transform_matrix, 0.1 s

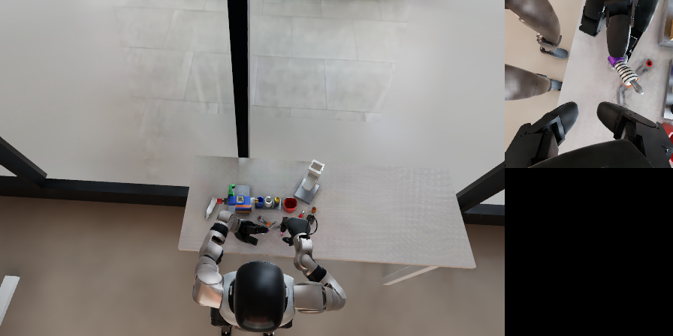R 248 -95 107, -7 38 -92, 97 23 3, 20, tips -11 69 127, -11 97 125, -47 42 59. L 262 -24 92, -17 -95 25, 27 -29 -92, 14, tips 5 73 122, 6 94 129, 45 42 56. Camera -99 14 1254, 48 3 -88, 6 -100 1
right matrix: -0.223 0.972 -0.067 0.248 0.894 0.232 0.384 -0.095 0.389 0.026 -0.921 0.107; gripper: 0.020; thumb: -0.011 0.069 0.127; index: -0.011 0.097 0.125; middle: -0.047 0.042 0.059
left matrix: -0.948 0.267 -0.174 0.262 0.093 -0.292 -0.952 -0.024 -0.305 -0.919 0.252 0.092; gripper: 0.014; thumb: 0.005 0.073 0.122; index: 0.006 0.094 0.129; middle: 0.045 0.042 0.056

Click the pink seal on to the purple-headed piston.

right matrix: -0.089 0.996 -0.013 0.259 0.867 0.084 0.491 -0.105 0.490 0.033 -0.871 0.079; gripper: 0.027
left matrix: -0.948 0.267 -0.175 0.262 0.094 -0.291 -0.952 -0.024 -0.305 -0.919 0.250 0.092; gripper: 0.000
